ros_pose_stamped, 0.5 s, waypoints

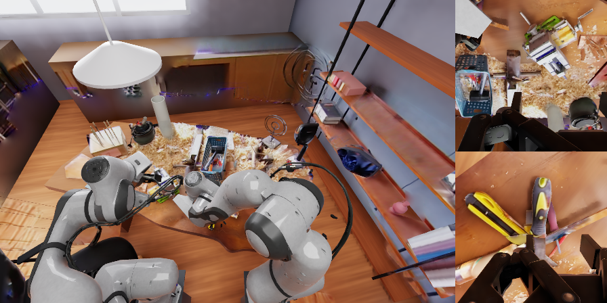R 373 90 119, 17 1 -99, 70 71 13, 59. L 343 290 397, 47 0 -88, -1 100 0, 89. Camera -96 -28 1114, 64 -2 -76, 1 -100 3
right_pose: {position: {x: 0.3729, y: 0.0897, z: 0.1186}, orientation: {x: 0.381, y: 0.921, z: 0.037, w: 0.077}}
right_gripper: {position: 0.0594}
left_pose: {position: {x: 0.3430, y: 0.2901, z: 0.3971}, orientation: {x: -0.003, y: 0.971, z: 0.001, w: 0.240}}
left_gripper: {position: 0.0888}

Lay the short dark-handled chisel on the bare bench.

right_pose: {position: {x: 0.3548, y: 0.1100, z: 0.0493}, orientation: {x: 0.379, y: 0.925, z: 0.010, w: 0.028}}
right_gripper: {position: 0.0591}
